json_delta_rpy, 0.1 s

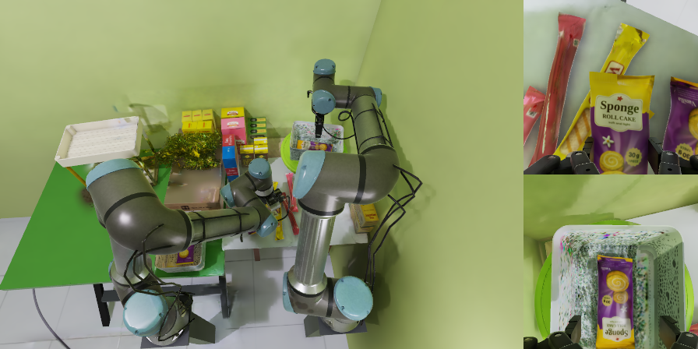R 680 -326 213, -2 -7 -100, -97 24 1, 81. L 402 -80 43, 1 -7 -100, -43 90 -7, 57. Camera -135 -48 1098, 56 -1 -83, -6 -100 -2

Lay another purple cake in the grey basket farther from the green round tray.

{"right": {"position": {"x": 0.0, "y": 0.0, "z": 5.8}, "grip": 0.93}, "left": {"position": {"x": 0.5, "y": 0.0, "z": 4.2}}}
